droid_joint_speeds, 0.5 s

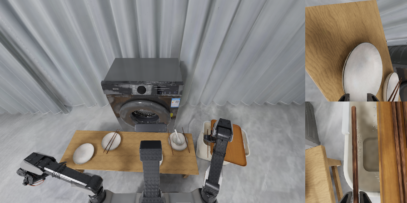R joints -27 107 -50 3 18 -7, 307 -460 417, 19 3 -98, -29 -95 -9, 4. L joints 80 159 -113 75 -62 48, 154 679 407, 61 -38 -70, 58 -39 71, 16. Camera -90 -29 1393, 66 2 -75, 0 -100 -3

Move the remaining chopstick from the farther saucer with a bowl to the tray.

[-0.22, 0.30, -0.55, 0.30, 0.01, -0.18, 1.00, 0.00, 0.00, 0.00, 0.00, 0.00, 0.00, 0.81]
